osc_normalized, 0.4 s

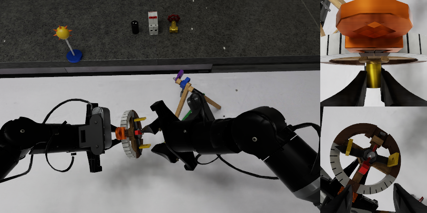R 258 -13 260, 23 66 -72, -65 -44 -61, 43. L 291 67 202, 28 -71 -65, -94 -6 -33, 16. Camera 91 -23 710, 48 -2 -88, -5 -100 0

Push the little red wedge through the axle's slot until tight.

[-0.034, -0.010, 0.024, -0.163, -0.324, 0.265, 0.12, 0.000, 0.001, -0.003, 0.000, 0.000, 0.000, 1.00]
